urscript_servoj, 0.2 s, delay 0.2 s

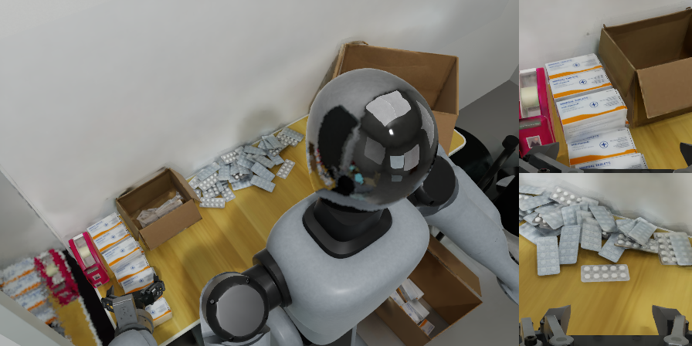R joints -120 64 71 135 19 -36 -40, 303 -331 159, 72 27 -65, 38 -92 4, 69. L joints 128 -70 -75 -136 -27 31 31, 309 343 171, 79 -22 -57, -28 -96 -3, 102. Camera -220 318 1216, 48 -33 -81, -57 -82 0
servoj([-2.0963, 1.1231, 1.2351, 2.3495, 0.3294, -0.6278, -0.6952]) # right
rq_move(82) # right
servoj([2.2285, -1.2304, -1.3034, -2.3694, -0.4784, 0.5341, 0.5451]) # left
rq_move(0) # left

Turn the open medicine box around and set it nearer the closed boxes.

servoj([-2.1124, 0.7538, 1.2548, 2.2841, 0.3617, -0.7164, -0.7429]) # right
rq_move(88) # right
